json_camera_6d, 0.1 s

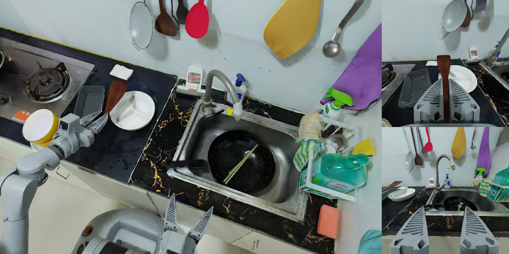R 4 249 836, 30 -63 71, 95 28 -14, 119. L -348 -46 1018, 35 -52 78, 92 35 -17, 17. Camera 1157, -1 -47 -88
{"right": {"position": [0.004, 0.249, 0.836], "rotation": [0.111, -0.720, -0.685, 0.948, 0.283, -0.144], "gripper": 0.119}, "left": {"position": [-0.348, -0.046, 1.018], "rotation": [0.186, -0.782, -0.596, 0.920, 0.351, -0.174], "gripper": 0.017}}

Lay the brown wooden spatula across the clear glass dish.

{"right": {"position": [0.004, 0.249, 0.836], "rotation": [0.111, -0.720, -0.685, 0.948, 0.283, -0.144], "gripper": 0.119}, "left": {"position": [-0.367, -0.068, 1.025], "rotation": [0.095, -0.807, -0.583, 0.974, 0.196, -0.112], "gripper": 0.010}}
